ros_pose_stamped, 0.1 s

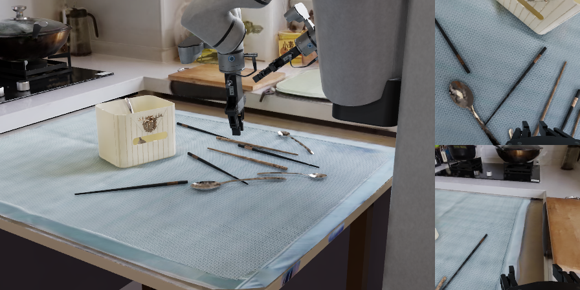R 417 -334 136, 78 20 -60, 25 -97 0, 63. L 265 41 100, -3 -13 -99, 28 -95 11, 20. Camera -435 1183 511, 52 -79 -32, -84 -55 -1
right_pose: {position: {x: 0.4175, y: -0.3344, z: 0.1357}, orientation: {x: -0.886, y: -0.114, z: -0.446, w: 0.056}}
right_gripper: {position: 0.0628}
left_pose: {position: {x: 0.2654, y: 0.0405, z: 0.1005}, orientation: {x: 0.988, y: 0.141, z: -0.022, w: 0.060}}
left_gripper: {position: 0.0202}

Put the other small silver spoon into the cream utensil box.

left_pose: {position: {x: 0.2376, y: 0.0358, z: 0.0830}, orientation: {x: 0.984, y: 0.164, z: -0.050, w: 0.038}}
left_gripper: {position: 0.0206}
